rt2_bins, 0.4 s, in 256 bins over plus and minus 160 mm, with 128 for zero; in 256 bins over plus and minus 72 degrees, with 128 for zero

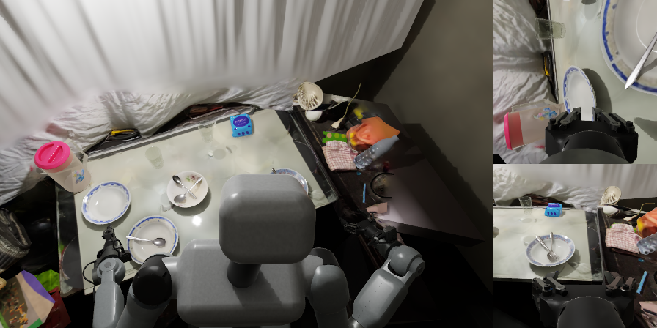R 298 -455 227, 76 29 -58, 37 -93 2, 89. L 295 561 104, 79 32 -52, -52 -10 -85, 24. Camera -142 9 1372, 51 -3 -86, -2 -100 3

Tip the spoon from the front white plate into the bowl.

0 128 128 128 128 128 128 0 60 79 139 131 131 87 185
